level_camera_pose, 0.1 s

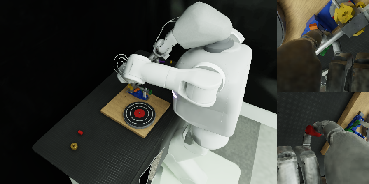R 120 1004 1185, 17 90 -40, 67 -40 -62, 13, tips -39 -86 193, -37 -105 192, -21 -77 97, -3 -80 91, 17 -87 79. L 0 987 1026, -19 97 16, 55 -3 83, 10, tips -40 91 190, -39 107 191, -20 80 101, 0 82 92, 19 85 84. Camera 1086, 1 71 70, 100 -1 0
R530751546517590460567460438013t500500500i500500500m500500500r500500500l500500500 L500747506481597516555497583010t500500500i500500500m500500500r500500500l500500500

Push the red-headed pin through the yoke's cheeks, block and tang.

R515748540533579448563441449000 L500747506481597516555497583000
